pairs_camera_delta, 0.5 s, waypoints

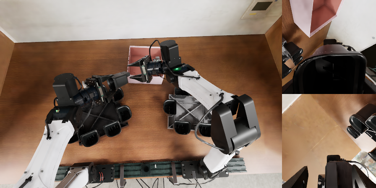R -43 -98 663, -94 6 32, 19 89 40, 49. L -114 -43 625, 69 -42 59, -19 -89 -41, 61. Camera 794, -1 -37 -93

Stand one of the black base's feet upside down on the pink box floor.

R: position x=-10 y=+8 z=-3 rotation rx=+0.3 ry=-1.1 rz=-0.8 grip=+1 | L: position x=+3 y=+1 z=-1 rotation rx=-0.1 ry=+0.9 rz=+0.6 grip=-6
